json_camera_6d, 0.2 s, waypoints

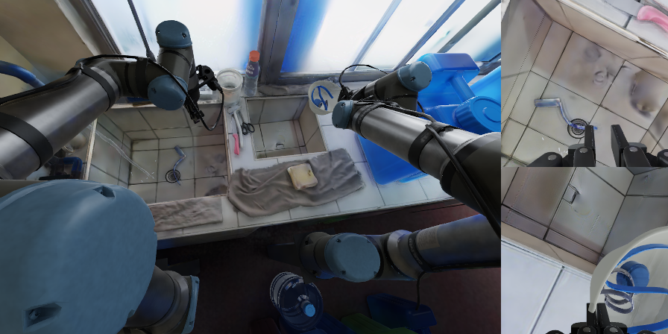R 359 -240 808, -25 -2 97, -51 -85 -15, 4. L -206 -181 727, -8 38 92, 60 75 -26, 18. Camera 1060, 8 -38 -92
{"right": {"position": [0.359, -0.240, 0.808], "rotation": [-0.824, 0.529, -0.203, -0.509, -0.848, -0.146], "gripper": 0.004}, "left": {"position": [-0.206, -0.181, 0.727], "rotation": [0.794, -0.532, 0.293, 0.602, 0.755, -0.260], "gripper": 0.018}}

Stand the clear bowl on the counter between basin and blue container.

{"right": {"position": [0.359, -0.241, 0.807], "rotation": [-0.824, 0.530, -0.202, -0.508, -0.848, -0.155], "gripper": 0.000}, "left": {"position": [-0.207, -0.181, 0.727], "rotation": [0.791, -0.539, 0.291, 0.607, 0.750, -0.262], "gripper": 0.018}}
